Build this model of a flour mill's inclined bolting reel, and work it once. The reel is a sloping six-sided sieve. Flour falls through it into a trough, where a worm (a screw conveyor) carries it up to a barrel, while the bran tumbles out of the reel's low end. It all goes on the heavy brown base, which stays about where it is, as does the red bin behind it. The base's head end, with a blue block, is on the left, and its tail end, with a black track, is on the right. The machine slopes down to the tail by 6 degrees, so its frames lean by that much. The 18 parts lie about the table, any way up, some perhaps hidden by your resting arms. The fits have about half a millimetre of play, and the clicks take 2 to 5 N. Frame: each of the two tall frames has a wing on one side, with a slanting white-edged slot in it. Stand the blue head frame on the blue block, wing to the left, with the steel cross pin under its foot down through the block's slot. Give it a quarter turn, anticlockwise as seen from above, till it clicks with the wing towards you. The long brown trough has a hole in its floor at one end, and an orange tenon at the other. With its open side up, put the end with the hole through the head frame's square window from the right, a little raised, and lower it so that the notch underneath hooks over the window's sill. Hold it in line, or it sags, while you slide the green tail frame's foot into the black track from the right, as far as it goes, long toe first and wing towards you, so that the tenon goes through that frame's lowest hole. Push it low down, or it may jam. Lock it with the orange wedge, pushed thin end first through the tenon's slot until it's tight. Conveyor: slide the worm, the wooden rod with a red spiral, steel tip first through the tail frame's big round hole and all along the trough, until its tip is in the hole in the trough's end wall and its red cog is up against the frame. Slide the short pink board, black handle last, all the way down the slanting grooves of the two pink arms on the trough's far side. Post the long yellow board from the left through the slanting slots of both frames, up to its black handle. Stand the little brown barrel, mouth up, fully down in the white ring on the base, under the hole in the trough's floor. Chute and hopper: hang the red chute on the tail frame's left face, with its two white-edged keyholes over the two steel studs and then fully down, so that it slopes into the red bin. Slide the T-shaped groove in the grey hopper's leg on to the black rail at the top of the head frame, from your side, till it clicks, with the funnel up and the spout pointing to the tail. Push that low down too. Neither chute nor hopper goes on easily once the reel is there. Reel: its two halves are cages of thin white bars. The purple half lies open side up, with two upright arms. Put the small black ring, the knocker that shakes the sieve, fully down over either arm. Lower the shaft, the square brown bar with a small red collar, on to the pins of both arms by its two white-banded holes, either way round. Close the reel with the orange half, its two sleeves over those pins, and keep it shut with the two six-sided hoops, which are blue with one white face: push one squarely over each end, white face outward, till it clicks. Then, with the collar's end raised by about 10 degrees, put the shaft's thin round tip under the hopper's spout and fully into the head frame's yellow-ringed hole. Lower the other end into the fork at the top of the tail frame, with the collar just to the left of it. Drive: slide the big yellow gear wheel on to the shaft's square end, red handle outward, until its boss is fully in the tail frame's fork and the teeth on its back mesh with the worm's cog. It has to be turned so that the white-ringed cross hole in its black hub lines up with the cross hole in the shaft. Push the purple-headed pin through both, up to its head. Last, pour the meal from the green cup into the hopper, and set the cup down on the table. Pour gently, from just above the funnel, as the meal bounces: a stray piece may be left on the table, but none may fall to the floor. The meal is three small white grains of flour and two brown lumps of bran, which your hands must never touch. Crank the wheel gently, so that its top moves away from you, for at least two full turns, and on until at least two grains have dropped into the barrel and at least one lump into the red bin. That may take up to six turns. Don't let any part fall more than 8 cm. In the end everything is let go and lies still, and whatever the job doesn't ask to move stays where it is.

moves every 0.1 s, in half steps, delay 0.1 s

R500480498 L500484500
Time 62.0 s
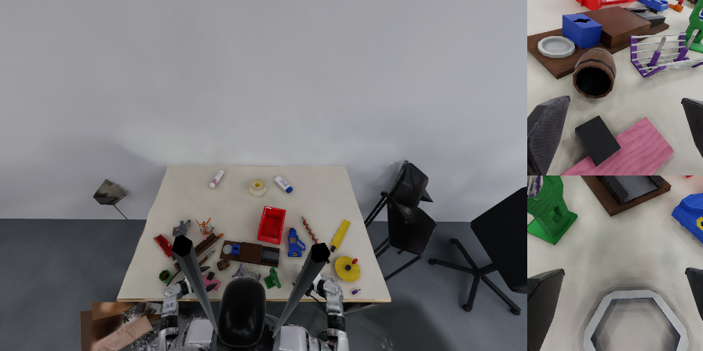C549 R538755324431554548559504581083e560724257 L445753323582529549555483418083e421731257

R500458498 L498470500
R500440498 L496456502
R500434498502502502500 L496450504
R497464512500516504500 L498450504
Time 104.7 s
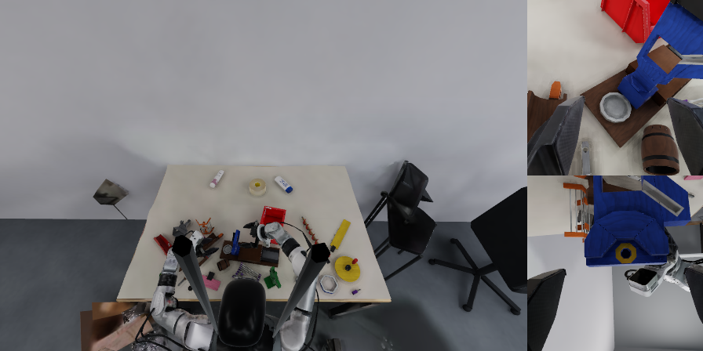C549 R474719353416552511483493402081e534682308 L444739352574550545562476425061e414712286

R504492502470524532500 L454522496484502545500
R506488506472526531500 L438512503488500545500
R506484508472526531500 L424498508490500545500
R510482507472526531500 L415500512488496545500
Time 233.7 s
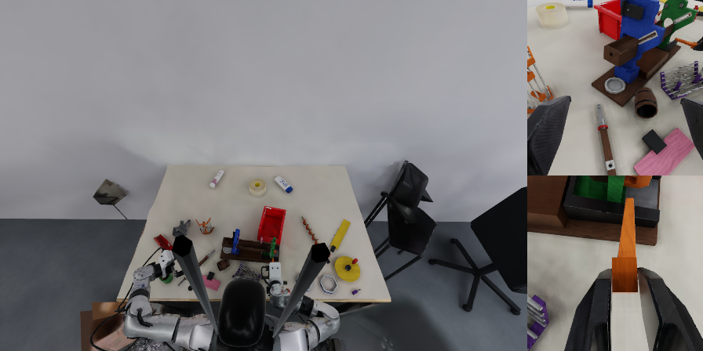C549 R512757330496567574600501505016e558721280 L426724332579532553556498417068e409689275

R573468520513508477490 L538522508491508474460
R545476516509504486490 L524510509495504482472
R541466520511502485490 L527496519499502480484
R541454524515498483490 L533486528501502474495
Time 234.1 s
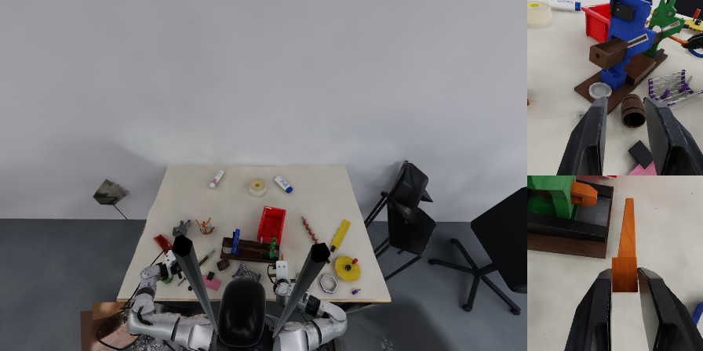C549 R522753332506563577599489502016e562715279 L431728333584525548552488416022e409693277

R554438531519500477490 L544482536500504468500
R534428536521494483490 L542474540500502468500
R514422541523488487490 L542466544500502468500
R506420542523486487490 L544462546500502468500
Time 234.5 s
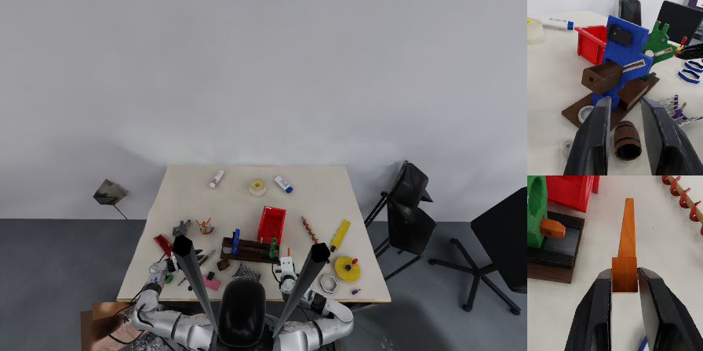C549 R529742338510553584597477503016e565708279 L438725339588510546547478415021e409698280

R488422541524482491490 L544460540498504468500e507536518
R474424537522478497490 L546460534498506468500e507536514
R464426536520476499490 L546456532500508470500
R462424532520476499490 L551452525500508470500
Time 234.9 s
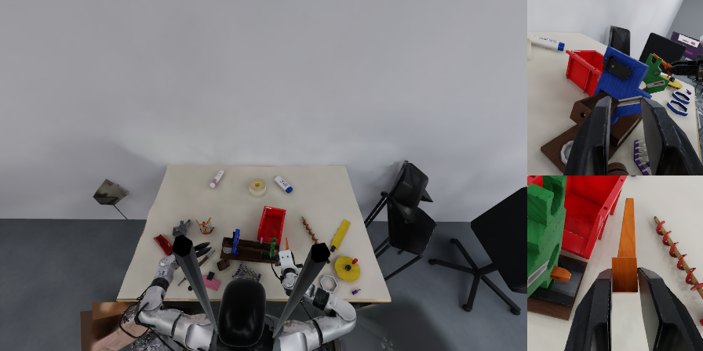C549 R525729344500542591595473513016e565703281 L446720346590494544540468414021e410703283

R457426528520474497490 L553460515494510468500
R465440522516478497490 L546466508494510470500
R463442518518474493490 L554470495492512464500e508534500
R461440514520470491490 L557474483490512460500e505542490
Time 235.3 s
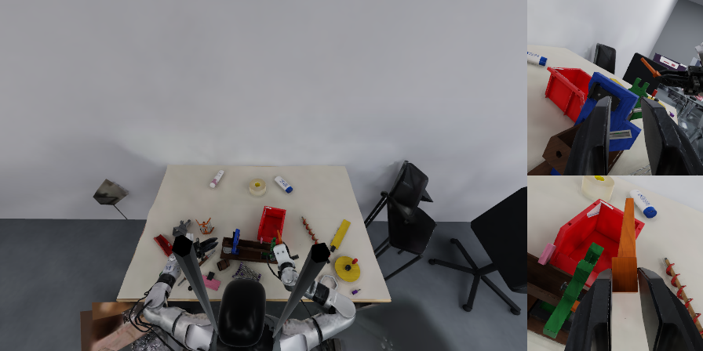C549 R517720347485534593592470526016e564700284 L453717348589482542531457415021e412707285

R460446510523468485490 L561470483490506456500
R464458506523468481490e498496504 L560462491492500458500
R458472508523466481490 L557462509488494457500
R453478512525464483490 L555460525486490457500
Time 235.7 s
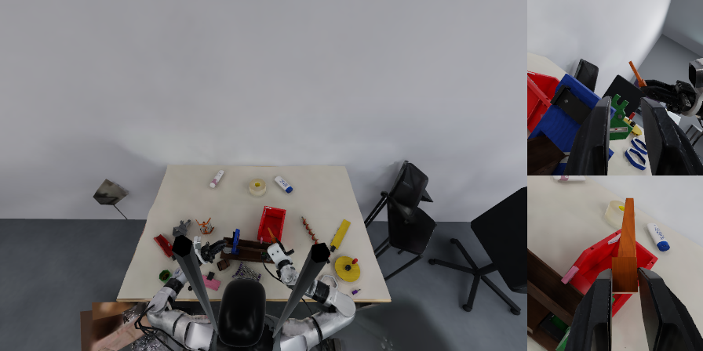C549 R509714347467526591581458541016e563700286 L463715346583466544520443420021e414714284

R439484521525464487490 L537470520490494470500e524548505
R429488526524464491490 L518472509499498484500e518536497
R425490526522466493490 L506480500504502496500
R435496521520470493490 L508482498506504500500
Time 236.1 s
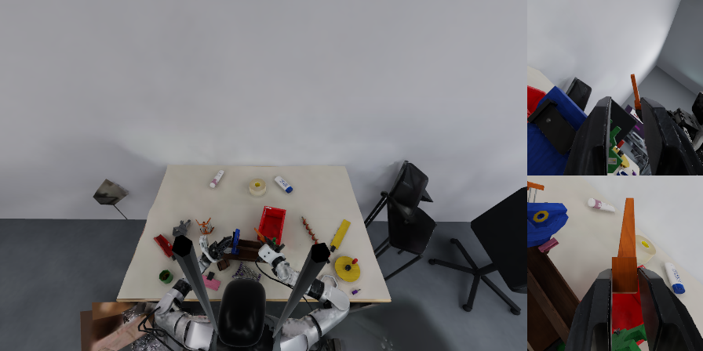C549 R496713349447518583567449554016e560703290 L467713349576459550516436425021e416720284

R445496519516476495490 L508486496506504500500
R469492514512486497490 L508486496506504498500e510518495
R475492511510490497490 L508486496504502498500e512524493
R476492507510490497490 L504492498
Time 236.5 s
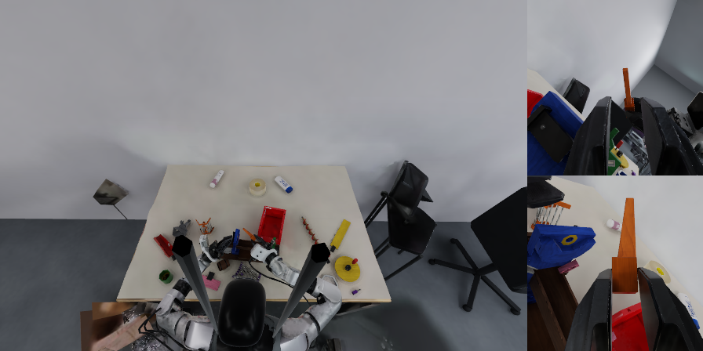C549 R488714350438515577559444559016e556706294 L467711349576458549514437423021e417721284

R472492507510490497490 L500496498
R476490507510492497490
R480490507508494498490 Le512520495
R484488509508494498490 Le514524493
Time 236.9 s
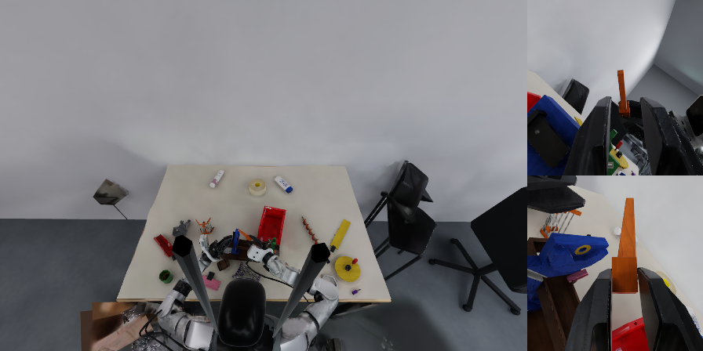C549 R483715350433514573554442561016e555707296 L468711349577458548514438423021e418723283

R484488509508494500490
R484488509508494500490
R484488507508494500490
R490486509506498500490
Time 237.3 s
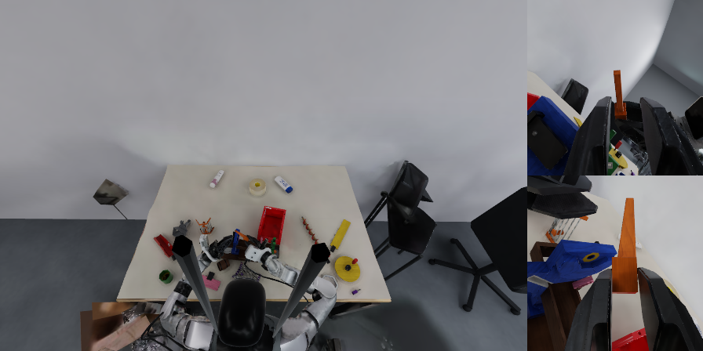C549 R481715350430514570550440562016e553707297 L468711349577458548514438423021e419725282

R494486508 Le510512497
R498486508 Le508512498
R500488508
R502486508
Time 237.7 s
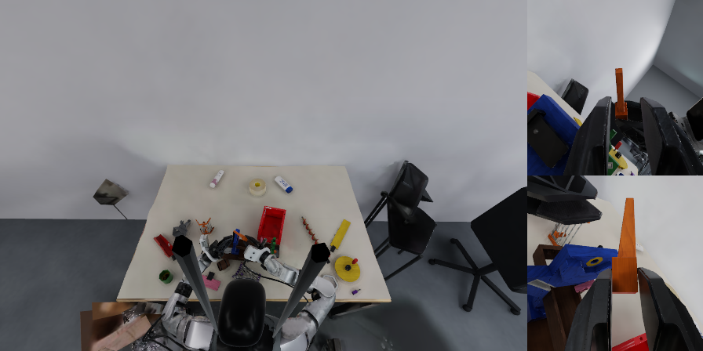C549 R480716350430514570550440562016e553707298 L467711349577458548515438423021e420726282

R500486508
R502488508
R502490506
R502492504
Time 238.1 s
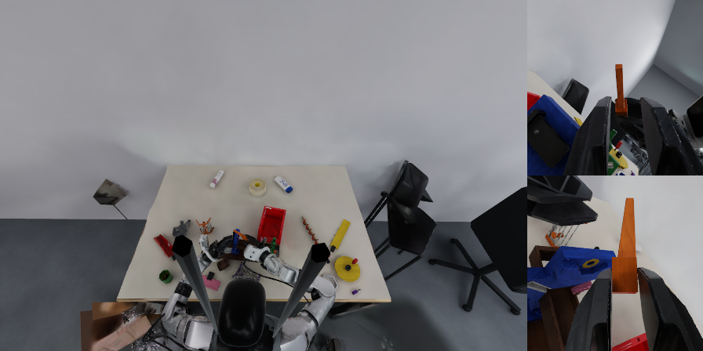C549 R480714351430513570550439561016e552707298 L467711349577458548515438423021e420726282

R500494502
hold
hold
hold
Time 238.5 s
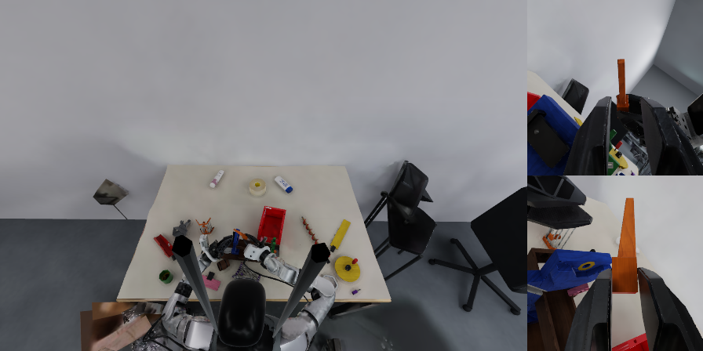C549 R480714351430512571551439561016e552707298 L467711349577458548515438423021e421727283

hold
L512494509498506496500
L523490517494510492500
L527490519494512492500
L523494515494508494500
L519492511496504496500e521512513
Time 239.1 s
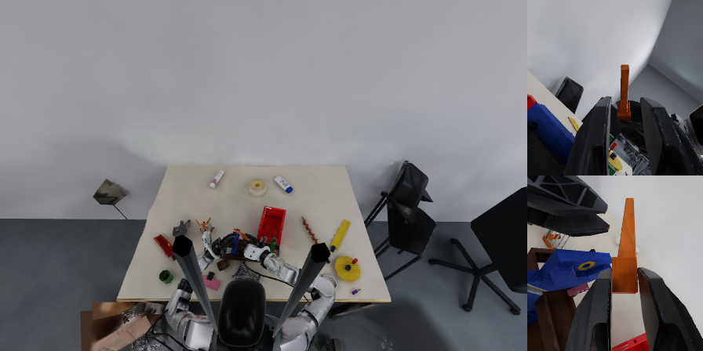C549 R480714351430512571551439561016e552707298 L471710352578457546509436424021e423727286

L516490509e520514509
L514488509
L508490508
L510490505
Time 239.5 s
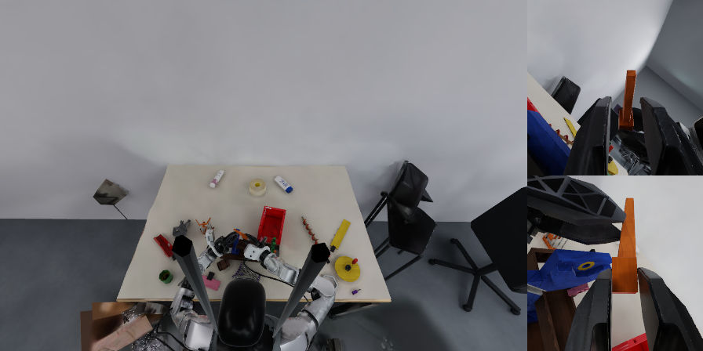C549 R480714351430512571551439561016e552707298 L473709353578457546508434425021e425728287

L512488505
L514488505
L512492503
L508494502
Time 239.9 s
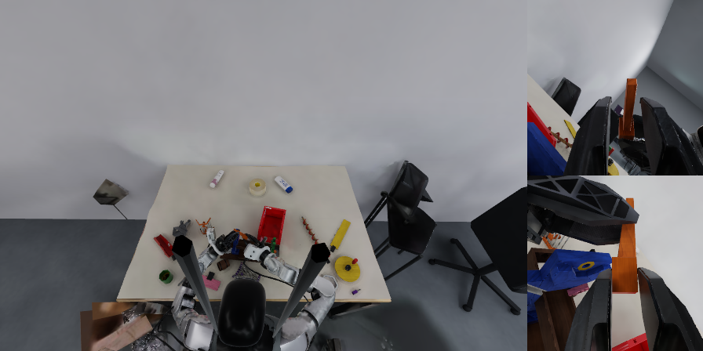C549 R480714351430512571551439561016e552707298 L475708354577457546508434425021e426728288

L506496500502500500478
L506496500502502500478e508506502
L506496500502502500490
L504498500500500500495
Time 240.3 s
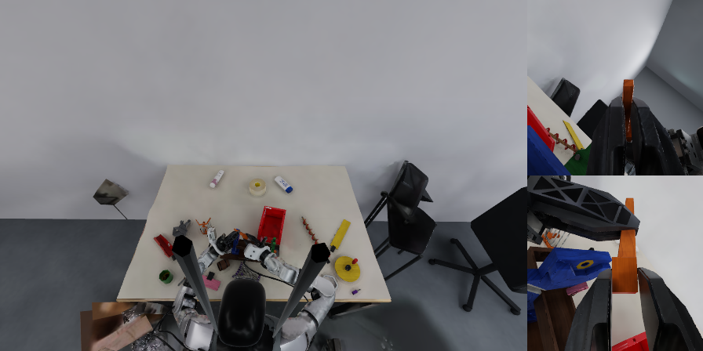C549 R480714352431513571551439560016e552707298 L475707354577456546508435425005e427729289

L502496500500500502495
L502496500500500500495
L502498498
hold
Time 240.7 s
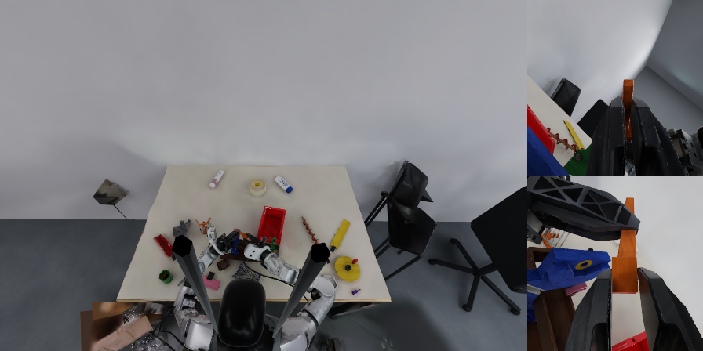C549 R480714352431512571551438560016e552707298 L475707354577457546508435425005e427729289

hold
hold
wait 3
R498502498500498500514
R498502498500498500513
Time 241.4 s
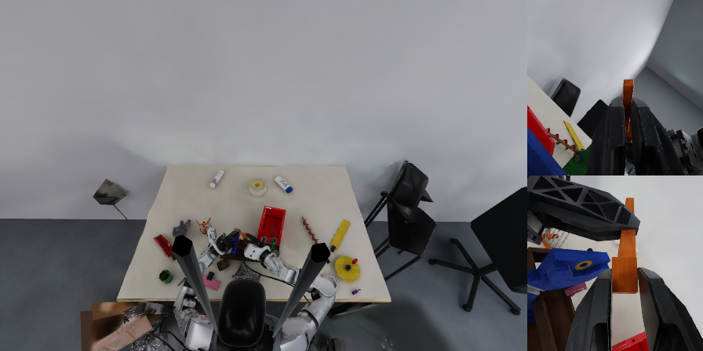C549 R480713351431512571551439560017e552707298 L475707354577457546508435425005e427729289

R500502498500498500511
R508504506
R508504508
R508504506
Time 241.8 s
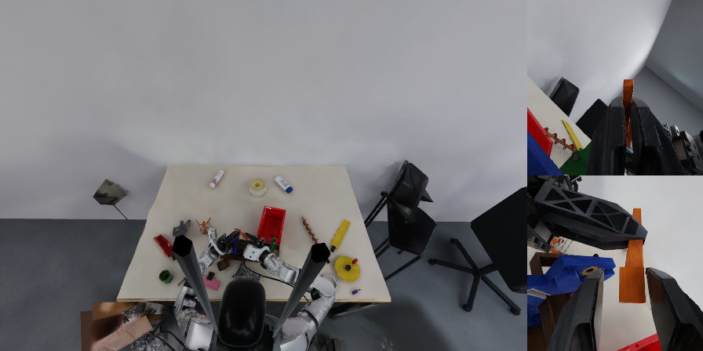C549 R479713350429511569550439562027e552707298 L476707354578456546508435425005e427729289

R506504506
R504504504
R502502502
hold
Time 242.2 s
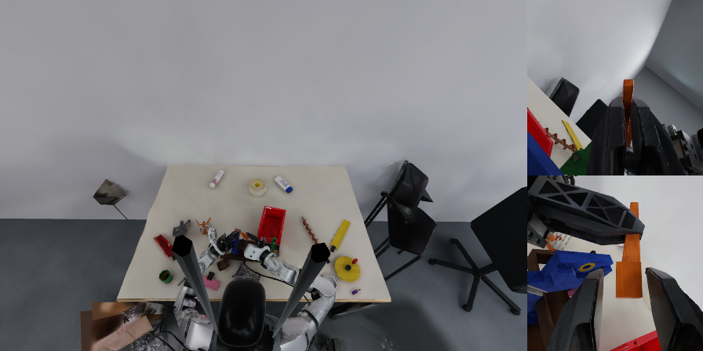C549 R480714351430512570550439561027e553707297 L475707354577456546508435425005e427729289

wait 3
R515498485 L482484495509498514495
R531494470500502500500 L463466488517496527495
R536486460 L459452480524496537495
R528478457502496502500 L467450478524498537495
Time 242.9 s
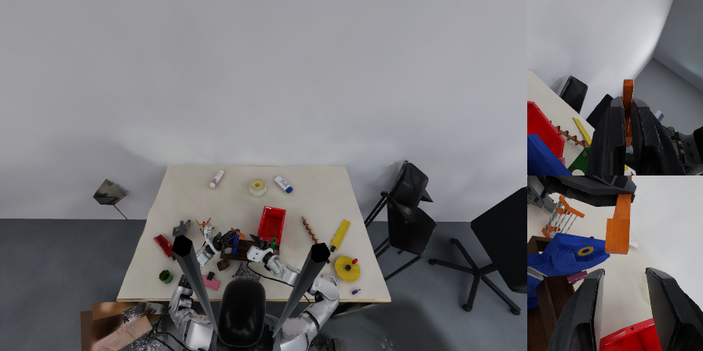C549 R485714348431513572550438560027e557705294 L470703353582464545518443420005e422724288

R517470471508482494505 L475458477522498539495
R505462484513470487505 L479460477520498539495
R499462488517462483500 L485462475520500539495
R503466488517462481500 L487466475520500539495
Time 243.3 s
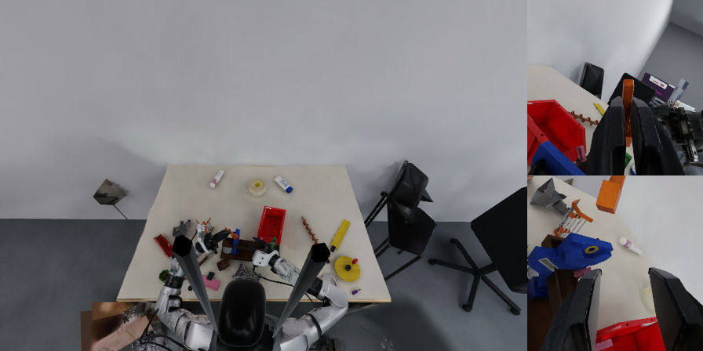C549 R488710344423515562538432563032e561701290 L466697349589481542531458415005e415715286

R505472480513462479500 L491472474520498541495
R505476474511462479500 L493476476518498541495
R506484468509460480500 L495482476518498541495
R508490466507460480500 L495490478516498541495
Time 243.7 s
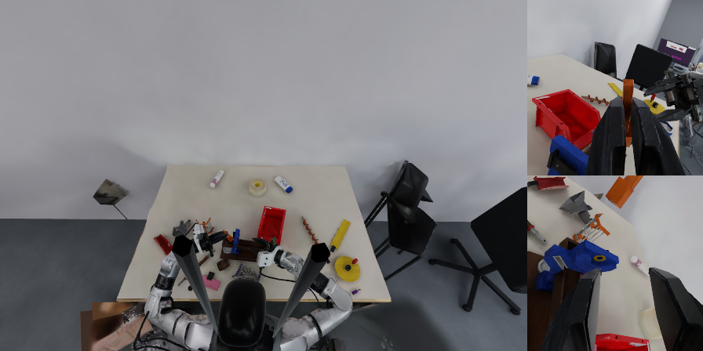C549 R488707339413522544513425565032e562697288 L465695344591500541539476411005e411707284

R510494465507460478500 L495494480516498541495
R510498467507462478500 L495500482514496543495
R513504471509464476500 L493506484514496543495
R513508475511464475500 L493506486514496543495
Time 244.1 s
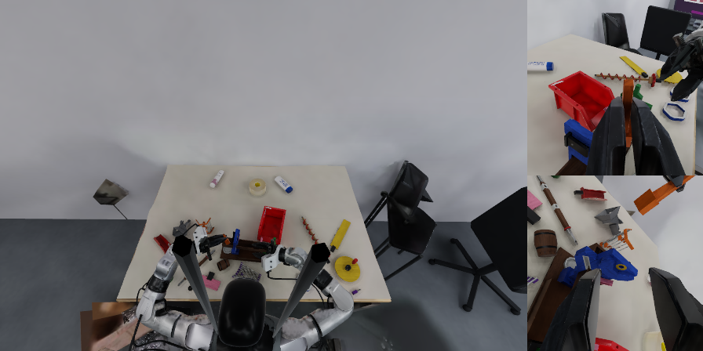C549 R490707333409534524487423562032e562696289 L465695340589521541543495410005e409699281

R513514483511466475500 L489512489514496541495
R513518487511468473500 L490516491512496543495
R514526493510470469500 L488516491514496543495
R514530497512470469500 L486520493512496543495
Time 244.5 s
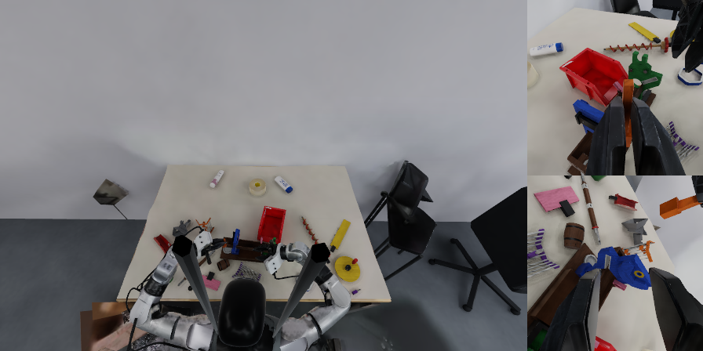C549 R491711330413548508462423552032e560696292 L464698337581541543541514410005e409693279

R514532499512472469500 L482524495512498543495e502480492
R518532501512472467500 L480524497512498543495e502482494
R520528499510472467500e475506527 L478528499512498543495
R522526499510470469500e475504525 L476534499512498545495
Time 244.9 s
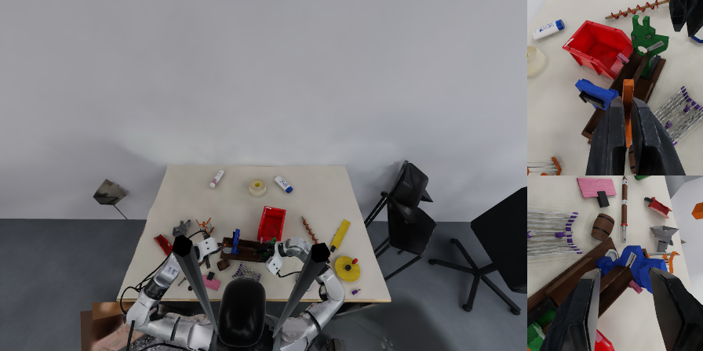C549 R494717330424565497439430537032e556696296 L462704335568558545534529410005e409689277

R524520499513470471500 L476532499514502543495
R526516499515470471500 L474532499514504543495
R526518493513468471500 L474530501516506543495
R526514493513466473500 L474526503518506543495
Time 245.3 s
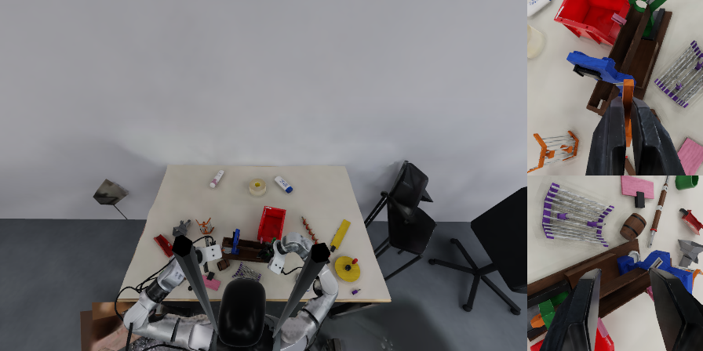C549 R498720329438578489422440519032e552696300 L459711333553571546520542411005e409686275

R524514491511468477500e483476513 L472526505518508541495
R520514491509472484500e487476511 L472524505518508541495
R509532490503482490500 L471516512522510541495
R495544488498492496500 L469512512524510541495
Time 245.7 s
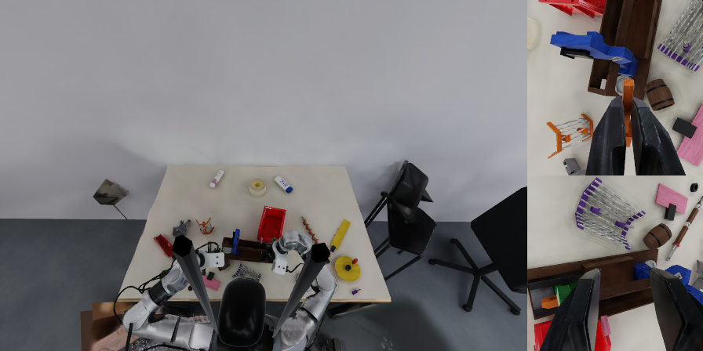C549 R501724328450585485414449502032e550694302 L455717332538579548501552414005e409686275

R492532492 L471508518526512539495
R496514496 L471502520528510539495
Re500478500 L471496524530512539495
Re500474500 L473494523532514536495
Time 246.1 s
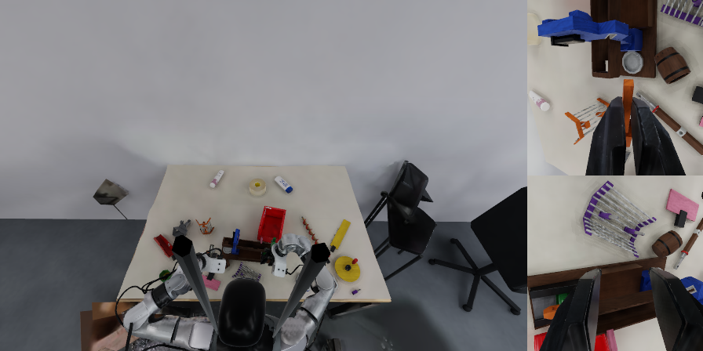C549 R500728327450585484413450501032e550695302 L451720333525580555480560422005e409688275

L477488527534516532495
L479484529536516532495
L483480529536518530495
R498496502 L487478529537518528495
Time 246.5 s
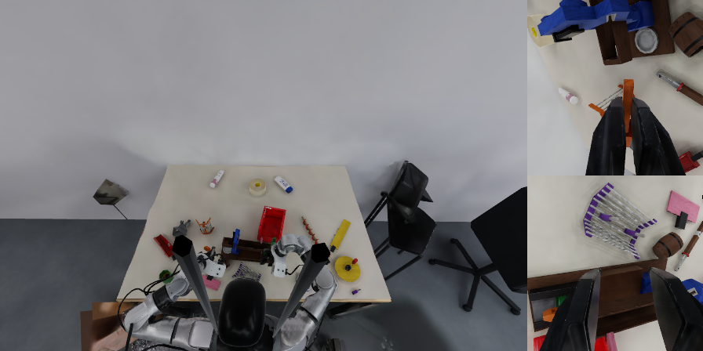C549 R501728327451586484413451501032e550693302 L449720336518574565460566437005e408691274

R498496500 L491474528537520526495
L493472528537522526495
Re500484498 L495472528537524524495
Re500484498 L495472526537522520495
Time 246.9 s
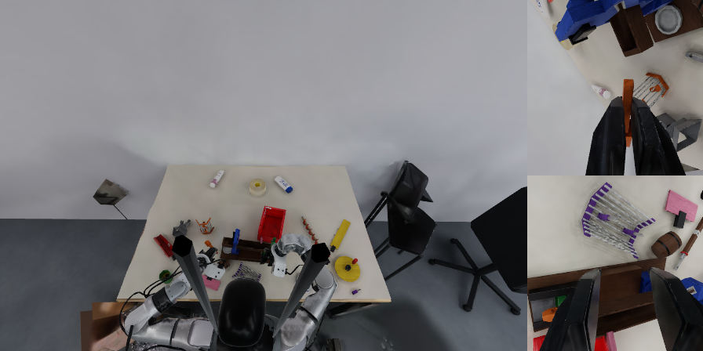C549 R500727327450585484414450502032e549692302 L450717339519563575442569457005e408694273

L495478520527514513495
R502504500 L497480518525514513495
L499480516525516513495
L499484514523516511495
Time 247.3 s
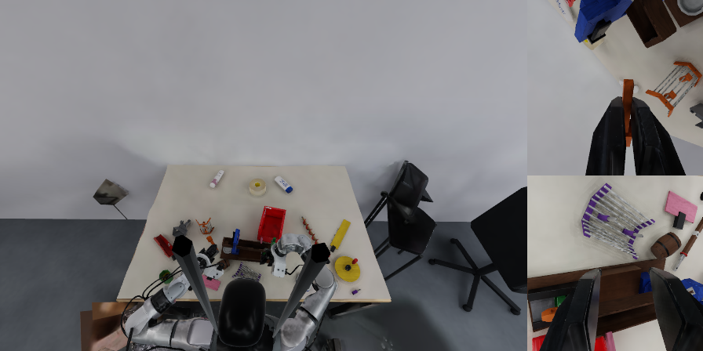C549 R501728327451585484413450501032e549690302 L451715341525553581432569475005e407697271

L501484512523518511495
L503484512525522513495
L501488510521516511495
L496490508512508505495
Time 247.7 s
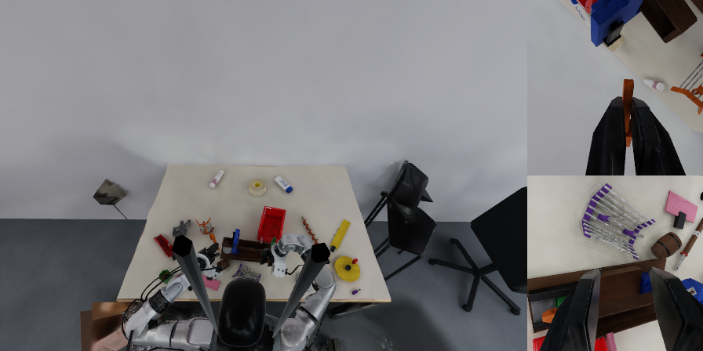C549 R501728327450585483413450502032e549690302 L453713342533545583425566494005e407698270

L492492508506500502495
L488494507
L488496507
L490494507
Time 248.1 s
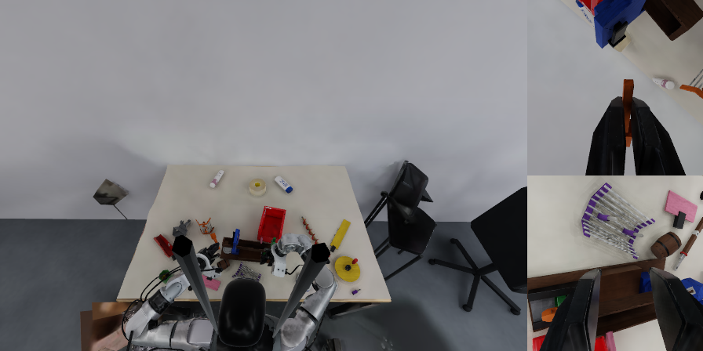C549 R500728327450585484413450501032e549690302 L453713342534544583424565496005e407699270

L492496506
L494496504
L496498502
hold
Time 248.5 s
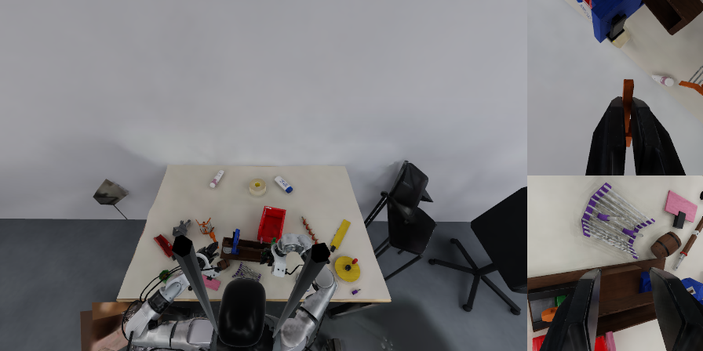C549 R500728327450585484413450501032e549690302 L452712343533543584425566495005e407699270

hold
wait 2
L510500499508512504495
R500500500502500502500 L518500499516524507495
L526508495521534511495
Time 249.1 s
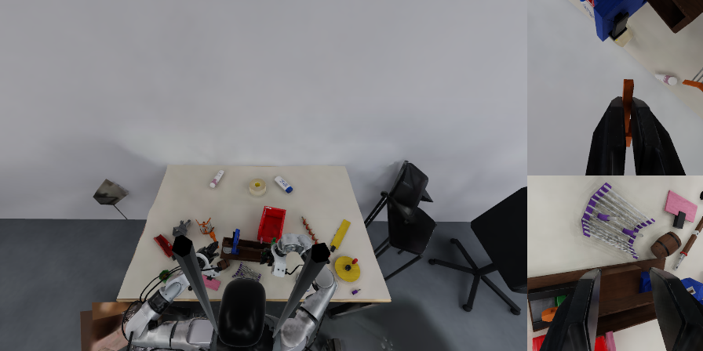C549 R501728327450585484414450502032e549690302 L453712343537539584424565503005e407700270

L530516490521538511495
L533526486519542511495
L537534484517544511495
L543542482512544509495
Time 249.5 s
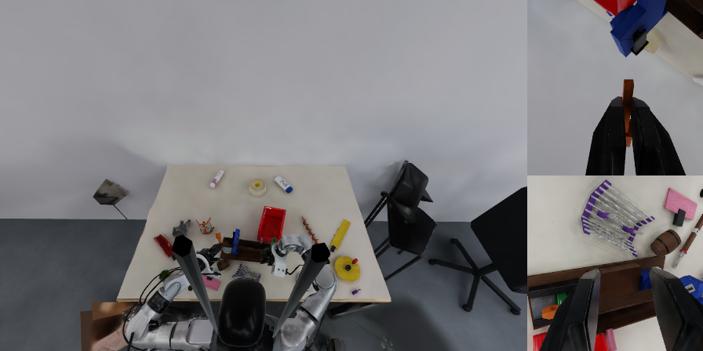C549 R501728327450585485414450501032e550690302 L459714342554531578424559529005e407702270

L549546477512544507495
L553554473510544505495
L556560469508546506495
L560564467506546506495
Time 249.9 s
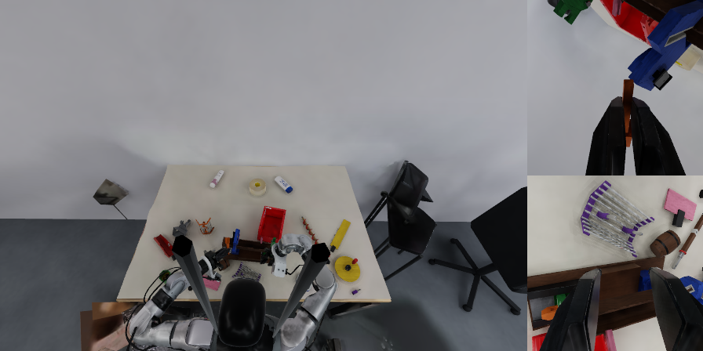C549 R501728327450585485414449501032e550690302 L467721339572526564434553553005e408705272

L562566463504544506495
L545552470500530504495
L546548468502530504495
L554544463504534504495
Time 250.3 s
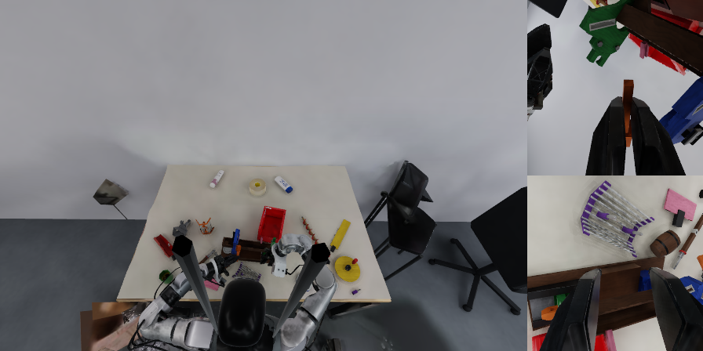C549 R501728327450585485414449501032e550690302 L476729334583525549445550567005e410712276

L552538467504532502495
L552540463504532504495
L552538461506530504495
L554534461506530502495
